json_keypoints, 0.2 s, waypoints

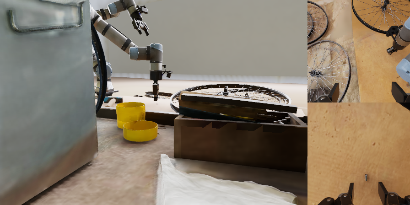R 589 35 35, 0 -4 -100, 41 -91 4, 45. L 371 268 450, 49 -1 -87, -4 -100 0, 88. Camera 1226 -1097 251, -49 85 -18, 87 50 -1
{"right": {"points": [588.3, 39.9, 154.8, 575.2, 64.8, 33.6, 601.9, 5.1, 36.1]}, "left": {"points": [311.6, 269.8, 554.1, 368.8, 214.3, 449.5, 372.7, 321.8, 449.9]}}

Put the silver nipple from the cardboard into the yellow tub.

{"right": {"points": [591.9, 41.0, 152.0, 583.1, 56.0, 31.2, 601.3, 16.1, 32.9]}}
